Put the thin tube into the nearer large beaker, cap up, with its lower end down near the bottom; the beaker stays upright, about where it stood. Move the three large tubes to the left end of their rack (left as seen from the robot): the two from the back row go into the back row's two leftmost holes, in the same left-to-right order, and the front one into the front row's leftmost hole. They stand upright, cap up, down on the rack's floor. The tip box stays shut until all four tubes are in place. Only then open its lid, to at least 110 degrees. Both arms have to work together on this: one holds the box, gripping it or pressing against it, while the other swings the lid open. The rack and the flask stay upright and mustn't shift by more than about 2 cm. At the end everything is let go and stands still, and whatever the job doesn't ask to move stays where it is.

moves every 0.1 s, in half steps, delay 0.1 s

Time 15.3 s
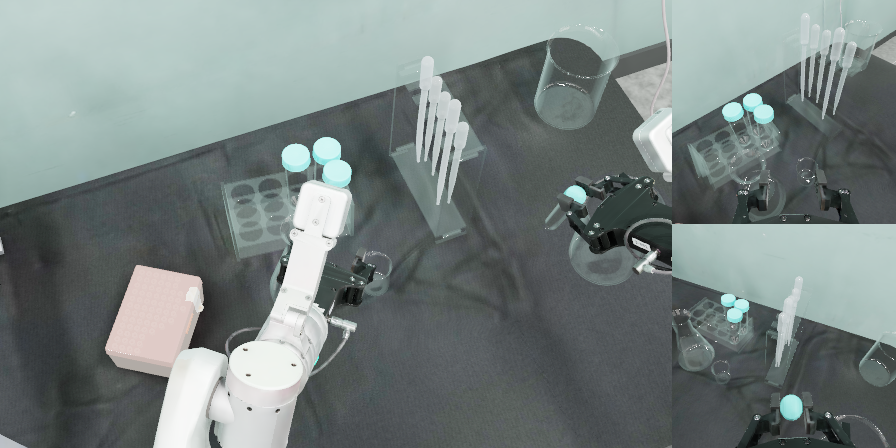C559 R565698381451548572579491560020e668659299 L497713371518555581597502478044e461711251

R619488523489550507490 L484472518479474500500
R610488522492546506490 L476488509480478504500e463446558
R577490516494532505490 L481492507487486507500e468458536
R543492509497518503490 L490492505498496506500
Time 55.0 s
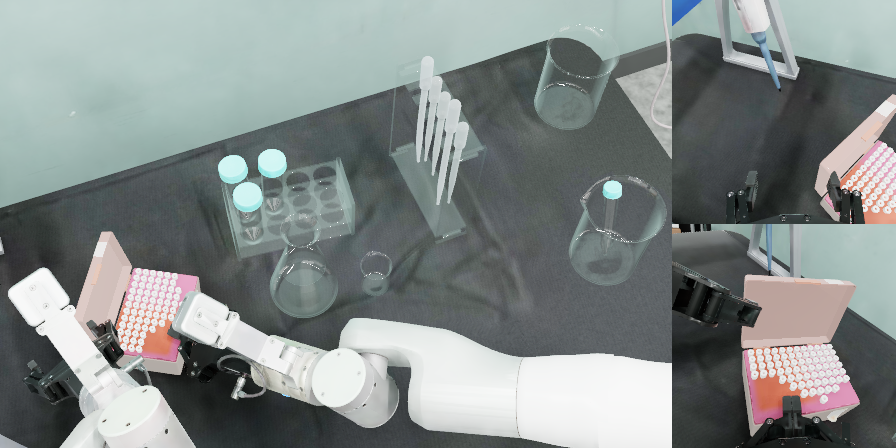C559 R451749363420542543536476590000e577696319 L422737351445560558573500568067e431677241

R504510499 L477514505501490498500
R504510499 L487508502
R504510499 L496502501
R504498499 L504500487
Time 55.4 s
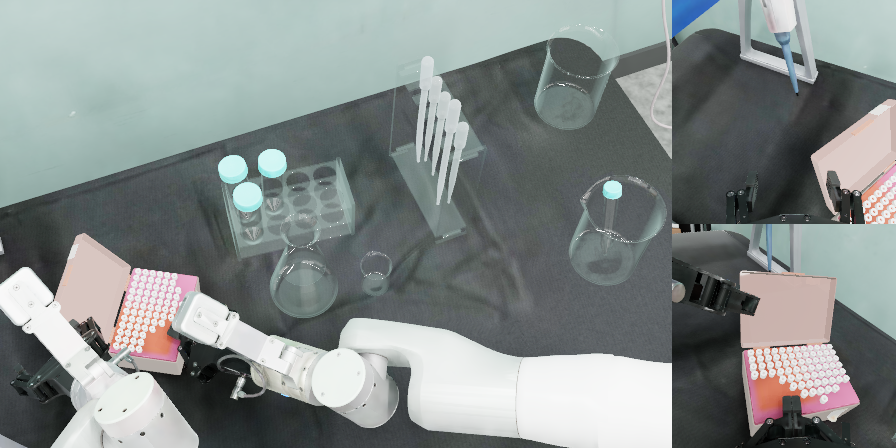C559 R450749363420542543536476590000e578696319 L418739352442560554568500573067e432679242

R506486500 L507500473
R519472493499502497540 L521494448
R530460491500502500540 L534488431
R543452471500500500540 L533490443
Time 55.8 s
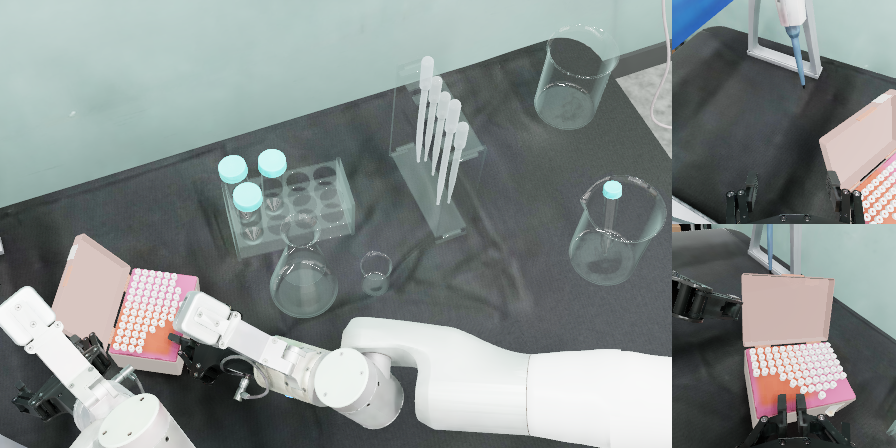C559 R453745360420543542535477591028e582696321 L422737343441560555568499574067e431677238

R552448460500500500540 L523494461
R541460465499500502529 L512498481
R530476478500500500516 L504502493
R515490492 L501504496
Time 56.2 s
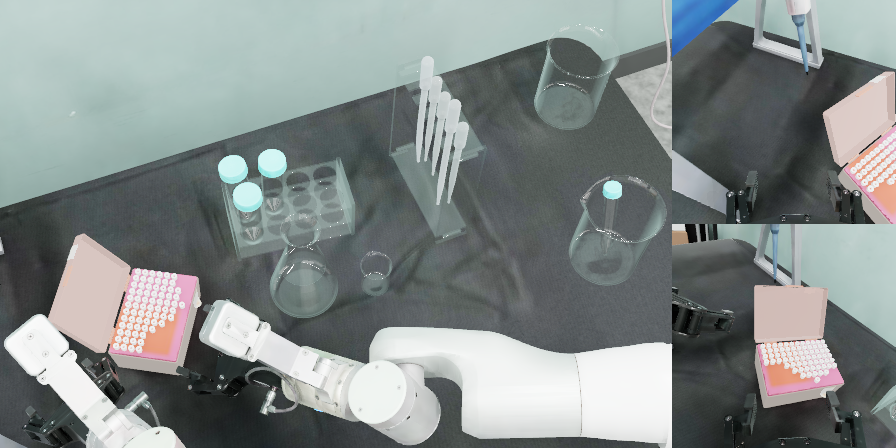C559 R461737354421543543535476590069e591696324 L425736338442560555568499573067e430675234

R506496500 L501504498
R503500503
R503500503
R503500503
R503500503
R503500503
hold
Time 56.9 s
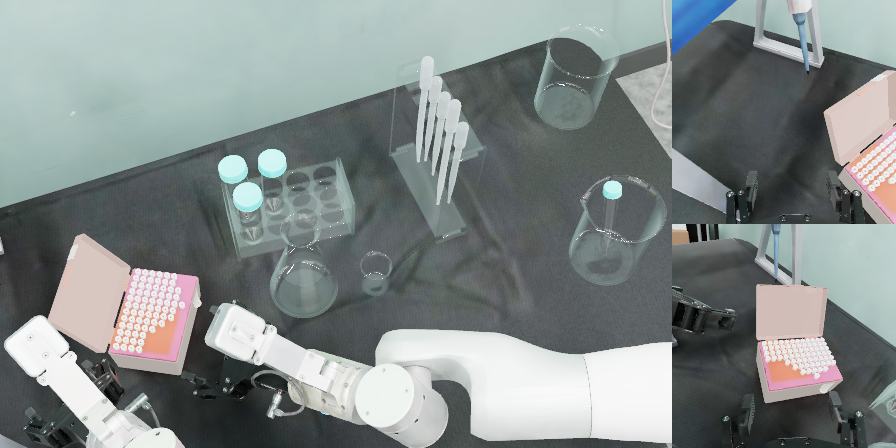C559 R462736354421543543535476590070e593696324 L425736338442560555568499573067e430675234

hold
hold
hold
hold
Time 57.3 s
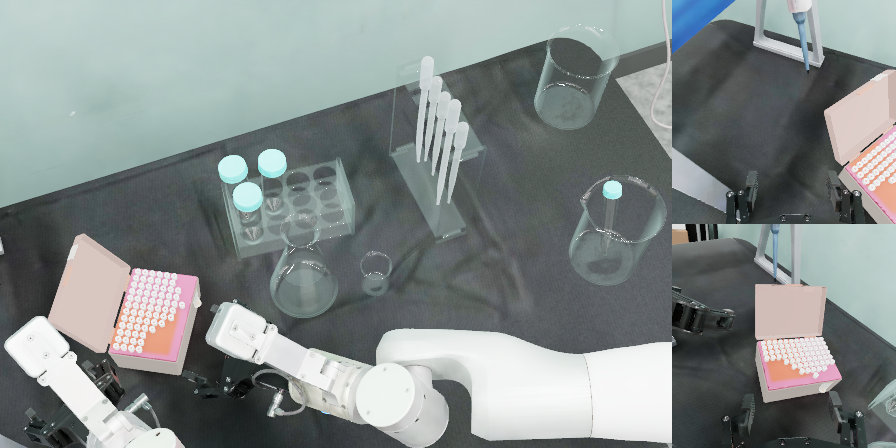C559 R462736354421543543536476590070e593696324 L425736338442560555568499573067e430675234

hold
hold
hold
hold
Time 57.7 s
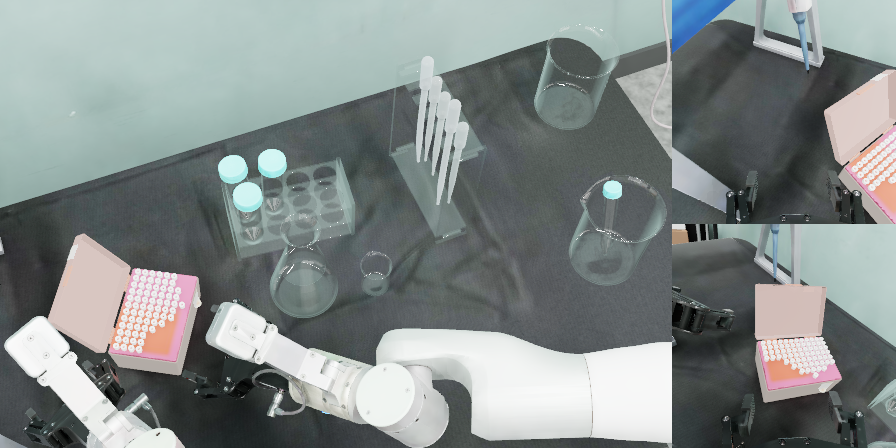C559 R462736354421543543536476590070e593696324 L425736338442560555568499573067e430675234

hold
hold
hold
hold
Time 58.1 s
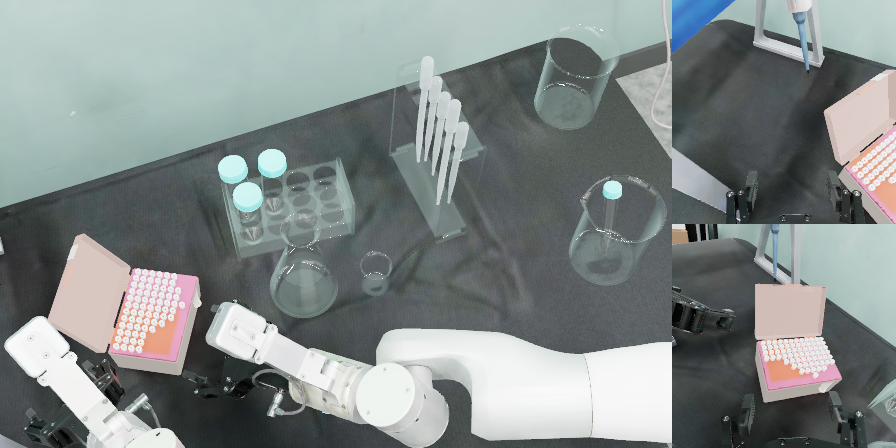C559 R462736354421543543536476590070e593696324 L425736338442560555568499573067e430675234

done
